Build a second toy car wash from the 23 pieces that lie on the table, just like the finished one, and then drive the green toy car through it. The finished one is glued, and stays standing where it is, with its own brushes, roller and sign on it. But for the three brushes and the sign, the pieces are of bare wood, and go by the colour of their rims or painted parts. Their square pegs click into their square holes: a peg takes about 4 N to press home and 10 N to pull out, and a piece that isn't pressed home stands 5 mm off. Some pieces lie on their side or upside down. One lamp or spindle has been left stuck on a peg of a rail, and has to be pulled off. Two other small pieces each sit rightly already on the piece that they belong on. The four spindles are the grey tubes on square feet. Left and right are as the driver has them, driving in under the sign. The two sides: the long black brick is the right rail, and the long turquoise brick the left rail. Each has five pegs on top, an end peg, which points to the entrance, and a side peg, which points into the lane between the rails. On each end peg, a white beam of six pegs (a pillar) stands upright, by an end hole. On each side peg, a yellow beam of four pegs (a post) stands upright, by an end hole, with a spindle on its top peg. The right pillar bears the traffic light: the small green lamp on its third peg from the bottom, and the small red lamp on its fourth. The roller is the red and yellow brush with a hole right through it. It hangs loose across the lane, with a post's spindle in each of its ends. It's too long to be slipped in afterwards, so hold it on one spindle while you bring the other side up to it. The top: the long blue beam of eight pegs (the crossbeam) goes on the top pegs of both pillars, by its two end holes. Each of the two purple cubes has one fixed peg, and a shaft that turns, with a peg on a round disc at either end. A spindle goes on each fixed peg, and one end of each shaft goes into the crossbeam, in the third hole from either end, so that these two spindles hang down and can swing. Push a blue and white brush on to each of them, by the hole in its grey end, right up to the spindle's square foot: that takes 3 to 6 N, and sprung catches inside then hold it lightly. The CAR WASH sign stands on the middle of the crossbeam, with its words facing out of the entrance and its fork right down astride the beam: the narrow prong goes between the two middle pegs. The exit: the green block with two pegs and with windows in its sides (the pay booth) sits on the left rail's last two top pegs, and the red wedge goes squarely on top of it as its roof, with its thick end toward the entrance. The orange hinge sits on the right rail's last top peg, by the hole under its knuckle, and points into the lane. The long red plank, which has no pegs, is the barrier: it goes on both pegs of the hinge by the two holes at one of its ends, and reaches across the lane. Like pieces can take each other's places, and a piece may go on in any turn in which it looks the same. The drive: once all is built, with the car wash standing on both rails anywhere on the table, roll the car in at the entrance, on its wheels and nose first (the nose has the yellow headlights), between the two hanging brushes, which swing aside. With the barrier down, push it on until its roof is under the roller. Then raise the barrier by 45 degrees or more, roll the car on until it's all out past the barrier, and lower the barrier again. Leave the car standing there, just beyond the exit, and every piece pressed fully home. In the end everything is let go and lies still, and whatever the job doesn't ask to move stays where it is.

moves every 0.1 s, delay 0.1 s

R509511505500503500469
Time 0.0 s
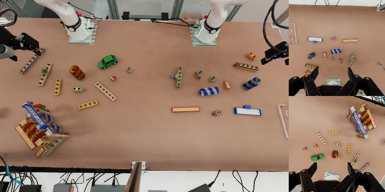C571 R384620332498599511404501473088e367565441 L618613322497600507400497501088e625568431

R518522510499506501469
R527531515499509501470
R532535520498511501486
R532534525498511500500
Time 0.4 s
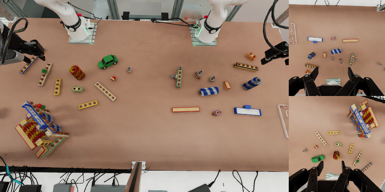C571 R390628333497599511402500479057e368565442 L618613322497600507400497501088e625568431

R531532527497512500500
R520520523497509500500
R520520523497509500500
R522521522497510499500
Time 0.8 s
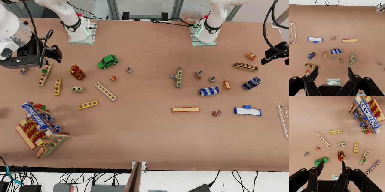C571 R397637338497599511401498488058e368564446 L618613322497600507400497501088e625568431

R526526523497511499500
R530531524497512499500
R531532525497512499500
R531532526497512499500
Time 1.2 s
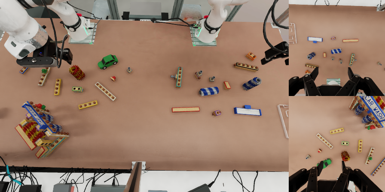C571 R405647343497600509400497498058e368564449 L618613322497600507400497501088e625568431

R531531526498512499500
R531530526498513498500
R531530525498513498500
R521519519498510498500
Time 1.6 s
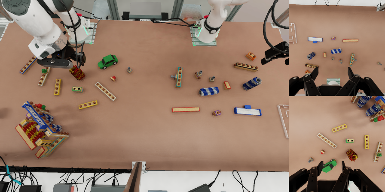C571 R415659349497600508401496509058e369563450 L618613322497600507400497501088e625568431

R521519519498509499500
R523520519498510498500
R527525521497512498500
R521518517498509498500
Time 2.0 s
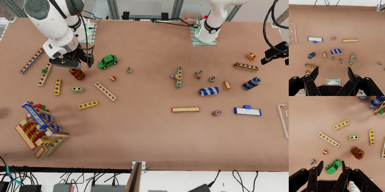C571 R421666353497600507401496517058e370563451 L618613322497600507400497501088e625568431

R522521518498509499500
R524523517498510499500
R529528518498512499500
R532532520499512499500
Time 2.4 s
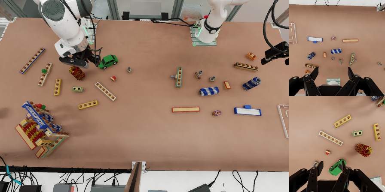C571 R427673357498600505403496525058e372564451 L618613322497600507400497501088e625568431

R533535520499512499500
R533536518499512499500
R533536517499513499500
R533536517499513499500
